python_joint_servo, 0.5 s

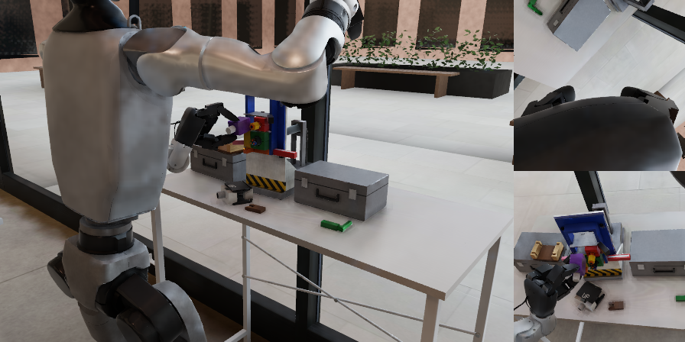R joints -36 -82 -4 -6 -22 -16 16, 344 -220 396, 60 9 -80, 54 69 48, 53, tips -27 54 130, -29 117 127, -56 47 56. L joints -28 30 -64 12 37 17 90, 303 28 180, 76 -64 -12, 3 -16 99, 30, tips 11 59 125, 10 95 130, 44 34 51. Camera -389 -638 381, 72 62 -30, 65 -76 0
right.servo_j([-0.634, -1.423, -0.071, -0.104, -0.377, -0.271, 0.278])
right.gripper.move(0.053)
right.move_thumb(-0.027, 0.054, 0.130)
right.move_index(-0.029, 0.117, 0.127)
right.move_middle(-0.056, 0.047, 0.056)
left.servo_j([-0.497, 0.525, -1.110, 0.202, 0.638, 0.295, 1.563])
left.gripper.move(0.030)
left.move_thumb(0.011, 0.059, 0.125)
left.move_index(0.010, 0.095, 0.130)
left.move_middle(0.044, 0.034, 0.051)

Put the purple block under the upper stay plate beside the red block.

right.gripper.move(0.058)
right.move_thumb(-0.027, 0.055, 0.130)
left.servo_j([-0.510, 0.478, -1.040, 0.284, 0.677, 0.238, 1.523])
left.gripper.move(0.000)
